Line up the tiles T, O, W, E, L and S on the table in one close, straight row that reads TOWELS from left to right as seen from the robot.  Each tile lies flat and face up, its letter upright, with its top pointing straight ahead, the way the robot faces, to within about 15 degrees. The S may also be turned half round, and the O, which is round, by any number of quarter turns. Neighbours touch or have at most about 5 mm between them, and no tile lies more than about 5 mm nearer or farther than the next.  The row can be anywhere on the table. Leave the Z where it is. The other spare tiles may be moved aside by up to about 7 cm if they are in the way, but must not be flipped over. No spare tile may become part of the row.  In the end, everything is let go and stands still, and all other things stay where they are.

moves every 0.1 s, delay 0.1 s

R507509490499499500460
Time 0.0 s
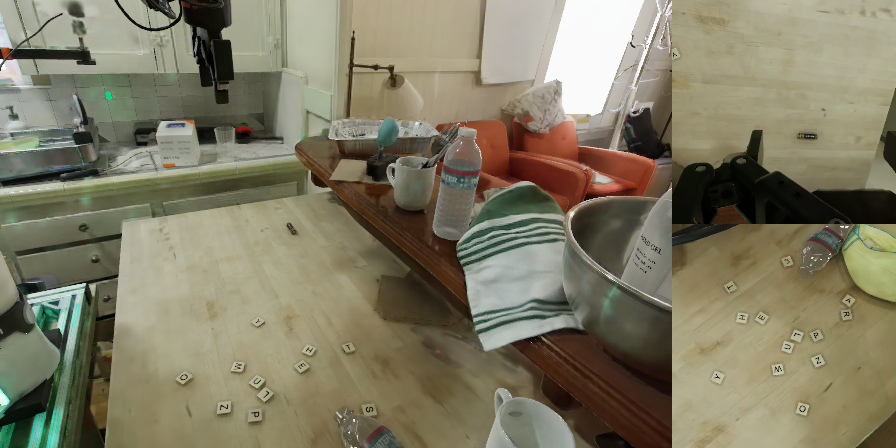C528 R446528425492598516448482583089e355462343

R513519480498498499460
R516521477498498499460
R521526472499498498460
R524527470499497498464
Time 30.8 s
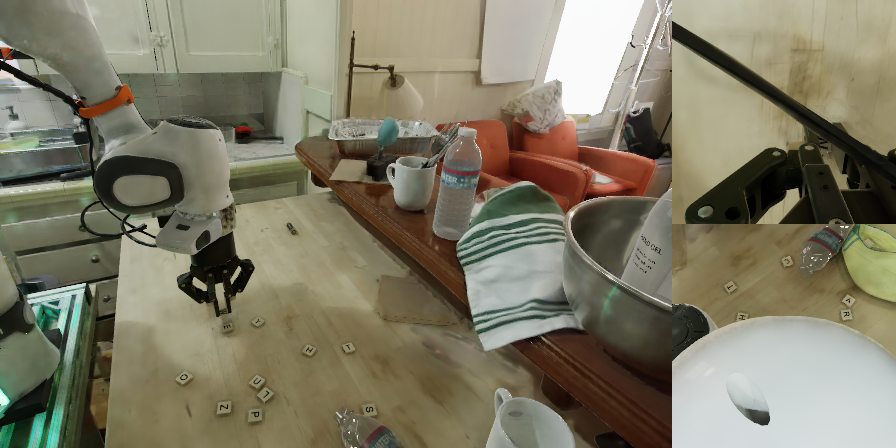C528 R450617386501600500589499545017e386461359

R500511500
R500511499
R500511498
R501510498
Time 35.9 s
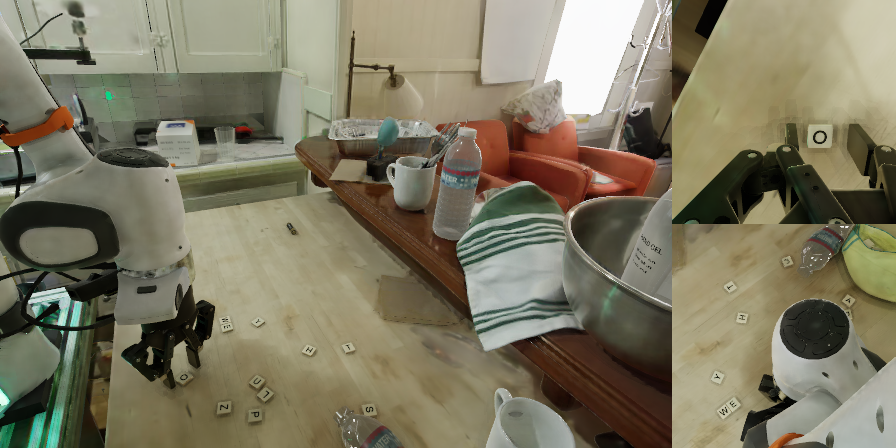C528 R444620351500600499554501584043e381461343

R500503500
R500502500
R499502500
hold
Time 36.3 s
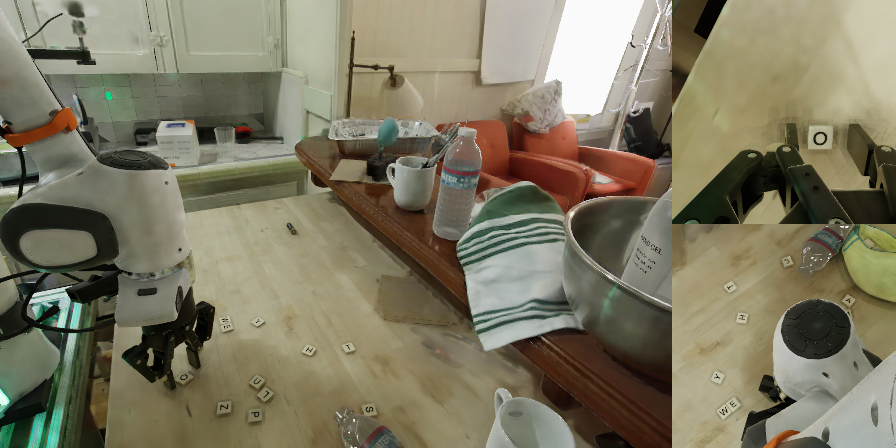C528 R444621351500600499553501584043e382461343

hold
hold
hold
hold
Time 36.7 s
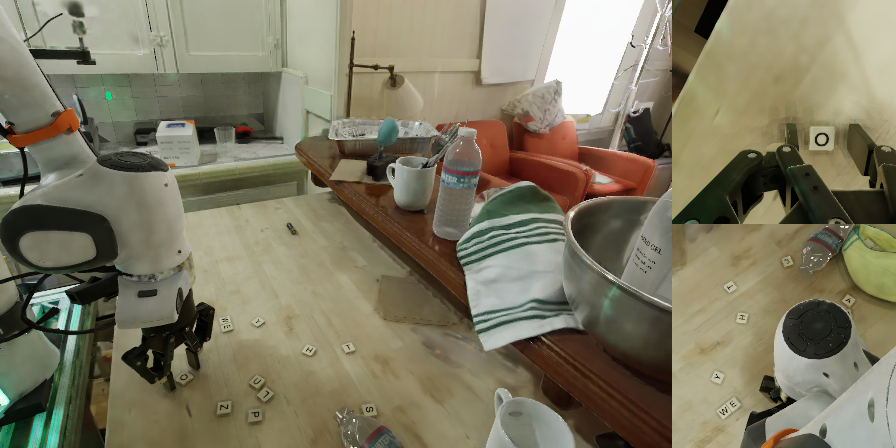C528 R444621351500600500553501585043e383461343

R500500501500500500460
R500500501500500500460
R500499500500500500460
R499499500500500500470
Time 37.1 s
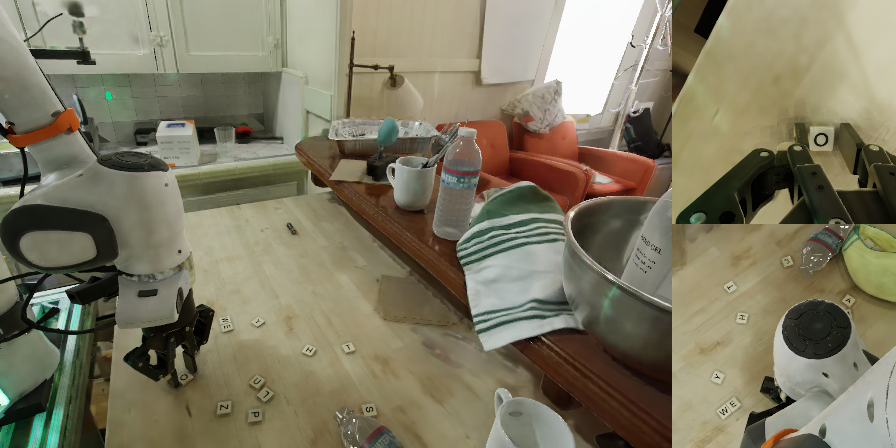C528 R444621351500600500553501585020e383461343

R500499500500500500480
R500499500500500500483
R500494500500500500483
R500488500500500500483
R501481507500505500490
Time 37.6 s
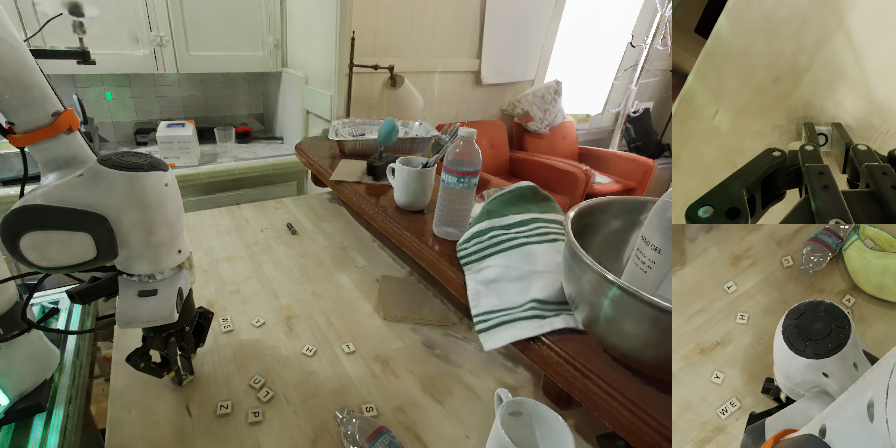C528 R444621352500600500553500585017e381461343

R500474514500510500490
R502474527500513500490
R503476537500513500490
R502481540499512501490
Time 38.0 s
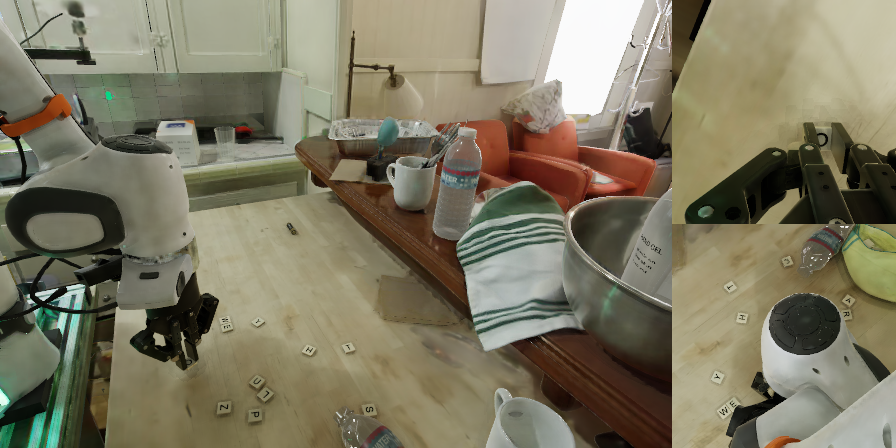C528 R445615358501600501561499579017e376461341

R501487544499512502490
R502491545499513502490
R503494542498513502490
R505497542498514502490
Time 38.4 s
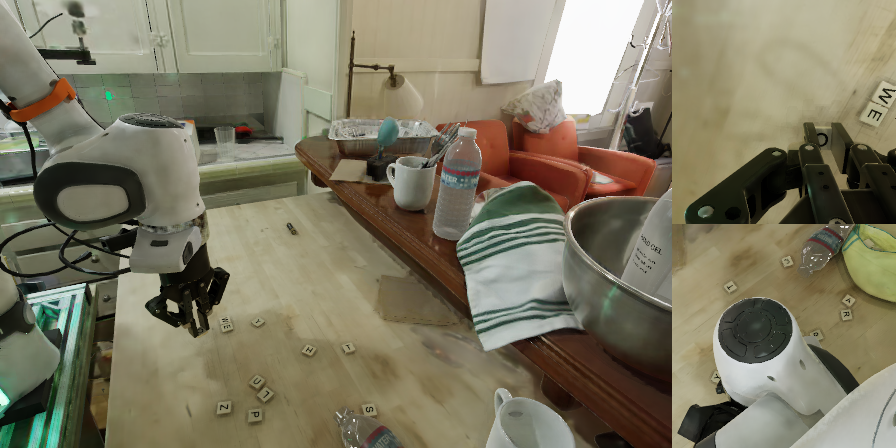C528 R446612372502600502569497572017e375460342

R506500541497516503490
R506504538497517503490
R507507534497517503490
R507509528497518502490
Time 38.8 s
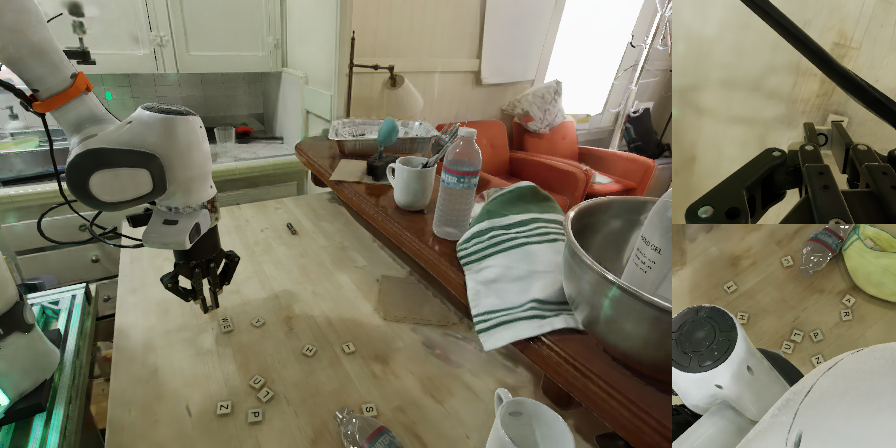C528 R446612384501600503579498561017e378460347

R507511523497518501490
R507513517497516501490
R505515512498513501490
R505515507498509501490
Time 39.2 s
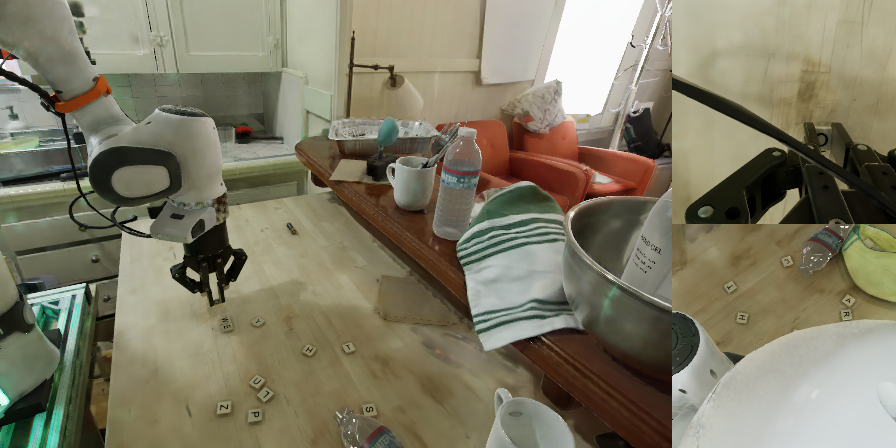C528 R447615390500600501588500548017e384460353

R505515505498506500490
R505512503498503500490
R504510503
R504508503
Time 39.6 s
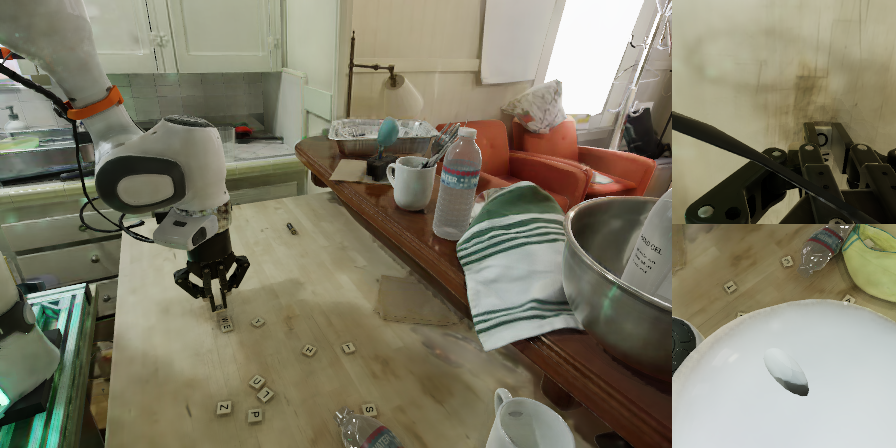C528 R447618389500600500589500545017e388461357

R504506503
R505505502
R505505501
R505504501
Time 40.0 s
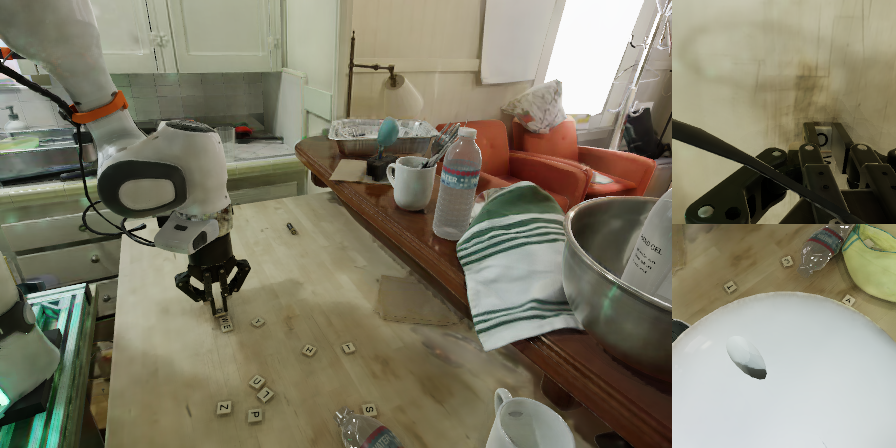C528 R447620389500600500590500544017e389461358

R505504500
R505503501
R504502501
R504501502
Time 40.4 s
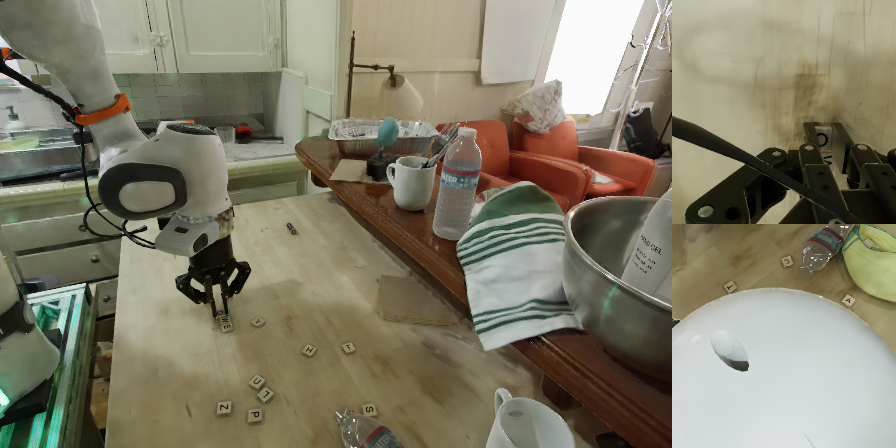C528 R448620389500600500590500544017e390462359

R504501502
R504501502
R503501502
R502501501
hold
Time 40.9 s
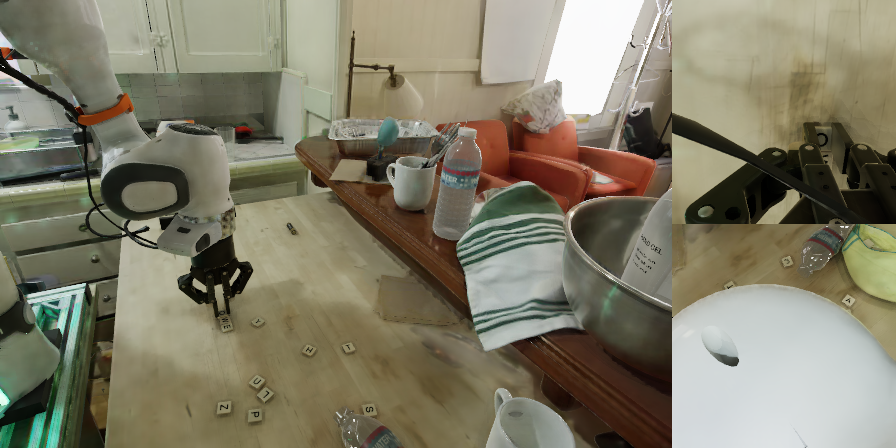C528 R449621389500600500590500544017e391462360

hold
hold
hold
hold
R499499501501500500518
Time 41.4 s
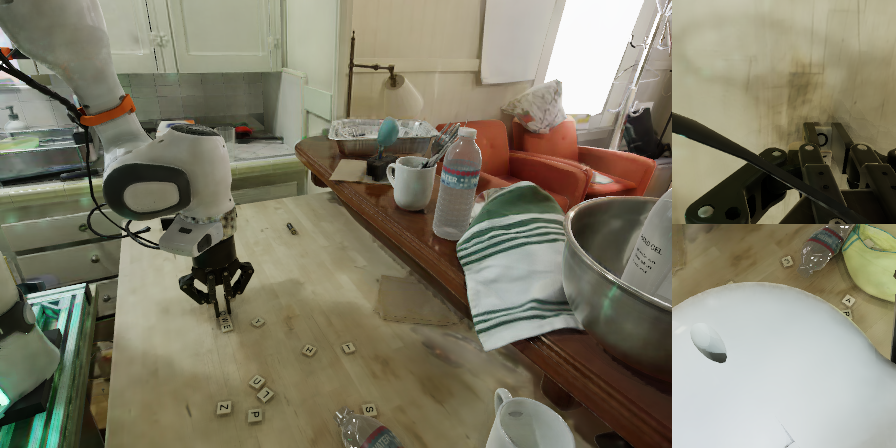C528 R449621389500600499590501544017e391462360

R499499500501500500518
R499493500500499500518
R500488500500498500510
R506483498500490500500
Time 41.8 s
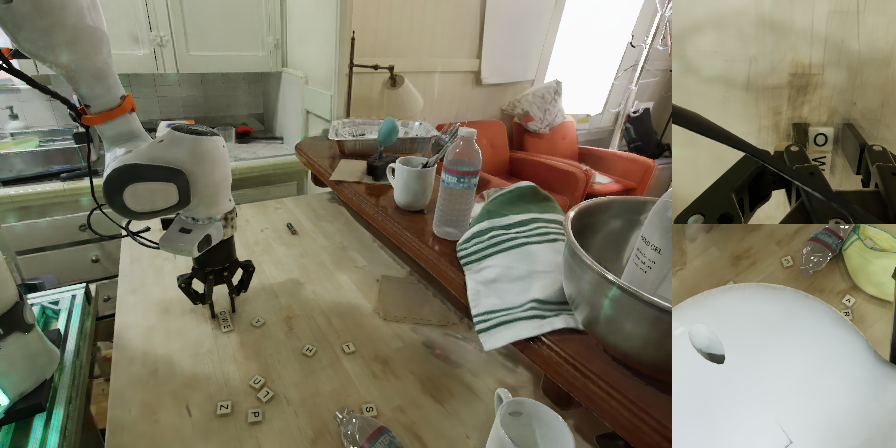C528 R449621389500600500589500545035e391462360

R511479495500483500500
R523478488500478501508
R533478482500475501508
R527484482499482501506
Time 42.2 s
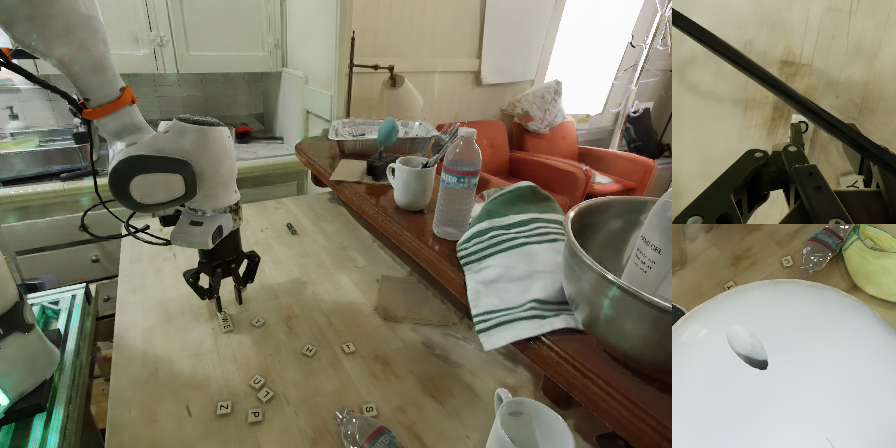C528 R455616389501600501579499562044e390461358

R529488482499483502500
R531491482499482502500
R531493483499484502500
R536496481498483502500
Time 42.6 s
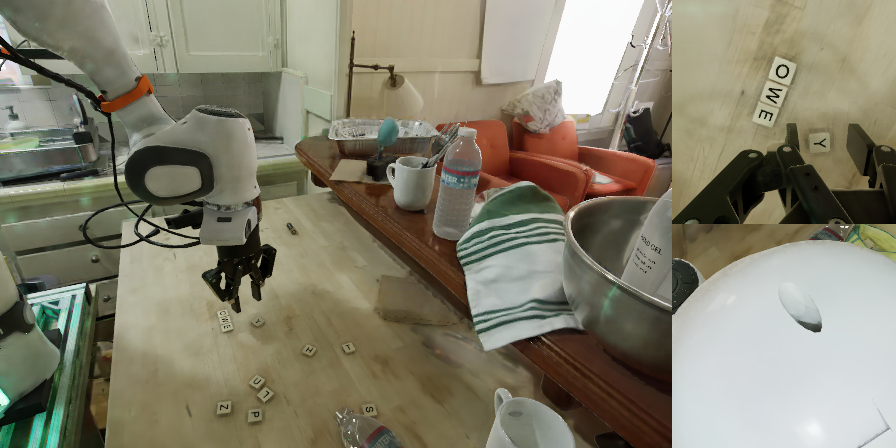C528 R465612385502600502566497575042e391462357

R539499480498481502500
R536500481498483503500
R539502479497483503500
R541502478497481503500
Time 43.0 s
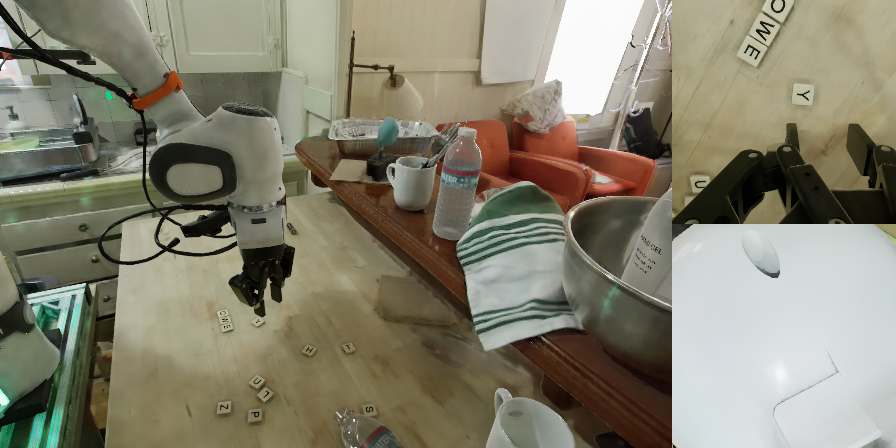C528 R476611382502600502551497586042e396463361

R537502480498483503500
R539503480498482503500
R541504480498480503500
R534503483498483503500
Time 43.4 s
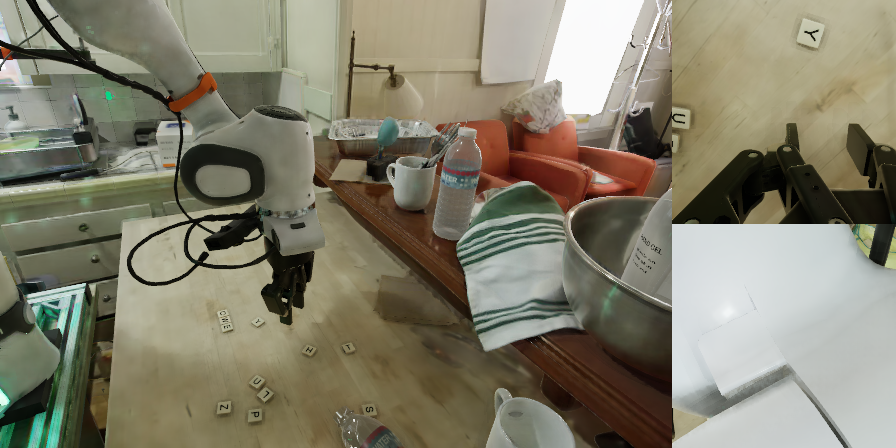C528 R487611377502600501533499594042e402466365

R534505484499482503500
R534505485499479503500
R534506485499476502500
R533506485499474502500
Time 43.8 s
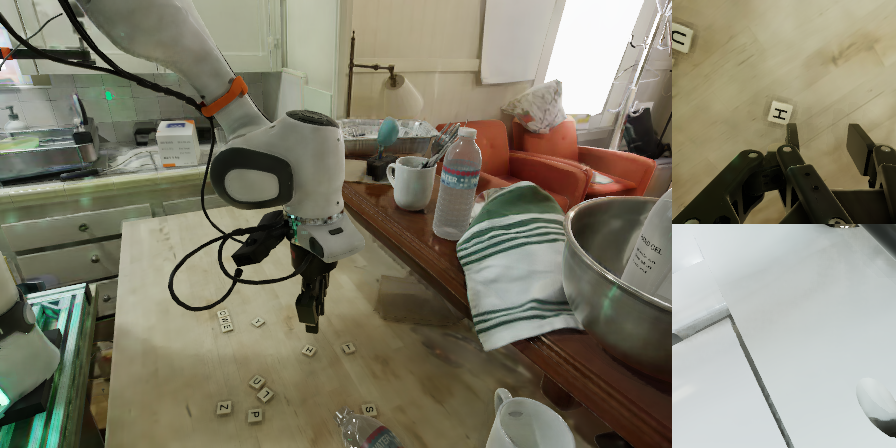C528 R498612373502600500512500599042e409469367

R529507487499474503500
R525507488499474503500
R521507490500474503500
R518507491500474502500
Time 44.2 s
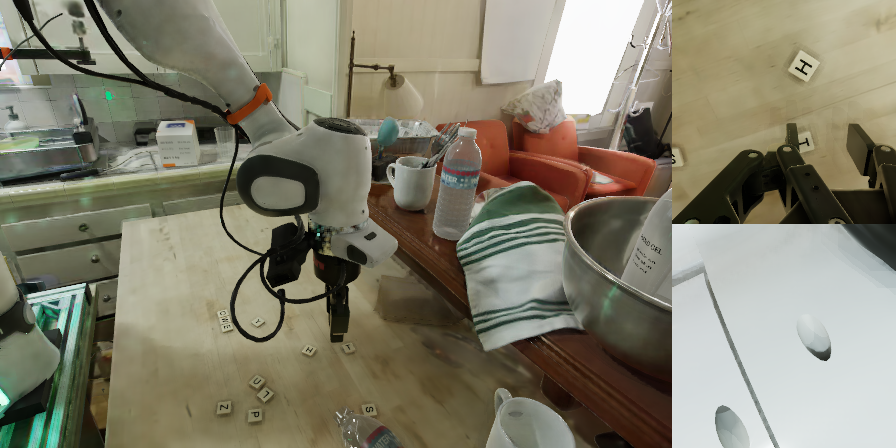C528 R505614371502600500484501599042e415473368

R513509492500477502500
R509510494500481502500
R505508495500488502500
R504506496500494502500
